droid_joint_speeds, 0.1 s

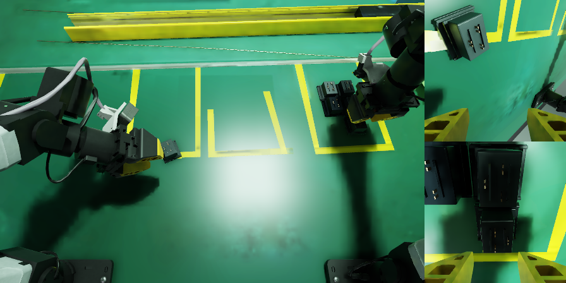R joints -4 109 78 -63 2 -7, 329 -335 56, -7 -2 -100, 6 -100 2, 34. L joints -14 80 41 -36 45 -29, 219 136 87, 2 -73 -69, 16 -67 72, 46. Camera 52 13 563, 39 0 -92, 0 -100 0

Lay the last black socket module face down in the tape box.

[0.36, -0.17, 0.05, -0.18, -0.01, 0.22, 0.65, 0.19, -0.09, 0.02, -0.16, 0.01, 0.07, 0.51]
